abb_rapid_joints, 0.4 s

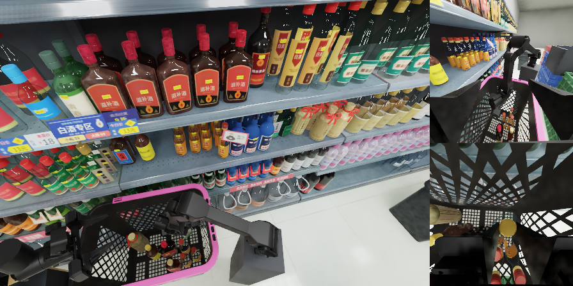R joints -6 160 73 8 20 58, 222 -82 -262, 38 1 -92, 7 -100 2, 23. L joints 6 57 11 35 -1 0, 112 93 162, 35 -92 -18, -94 -35 1, 86. Camera -104 -198 736, 64 -13 -75, -20 -98 0
T_ROB_R: MoveAbsJ [-6.2,160.2,73.2,8.1,19.7,57.5], vmax, fine, tool0;
T_ROB_R: g_MoveTo 23.2;
T_ROB_L: MoveAbsJ [5.5,56.6,11.4,34.6,-1.3,-0.3], vmax, fine, tool0;
T_ROB_L: g_MoveTo 86.0;

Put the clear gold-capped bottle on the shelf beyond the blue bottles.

T_ROB_R: MoveAbsJ [-7.9,135.7,64.5,-6.6,19.4,55.9], vmax, fine, tool0;
T_ROB_R: g_MoveTo 0.0;
